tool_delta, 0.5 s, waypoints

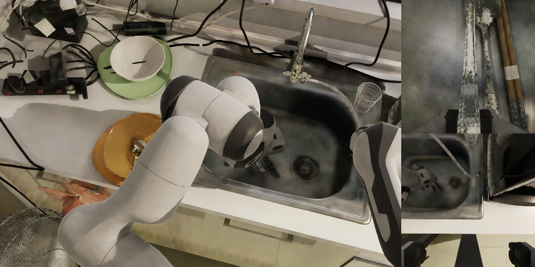R 403 877 385, 0 100 7, 97 2 -26, 78. L 167 1369 607, -1 100 0, 96 1 27, 17. Camera 1415, 0 89 46, 100 0 0

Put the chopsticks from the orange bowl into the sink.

R500500500500500500501 L503502518499500501517
